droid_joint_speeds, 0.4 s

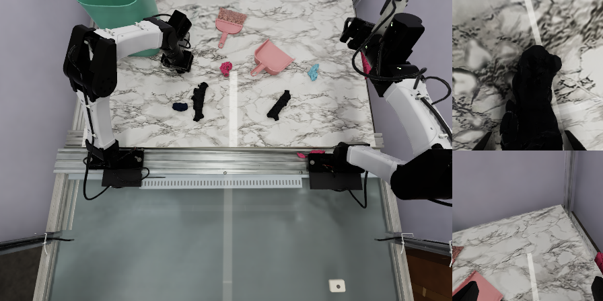R joints 2 62 45 -4 3 14, 374 -401 252, 93 -2 -36, -11 -97 -22, 94. L joints -31 122 87 -44 -2 -15, 384 182 16, 19 -6 -98, -27 -96 1, 58. Camera -150 2 812, 23 0 -97, 1 -100 1

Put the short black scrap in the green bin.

[0.00, 0.00, 0.00, 0.00, 0.00, 0.00, 0.00, 0.00, -0.01, -0.01, 0.01, 0.00, 0.00, 0.50]
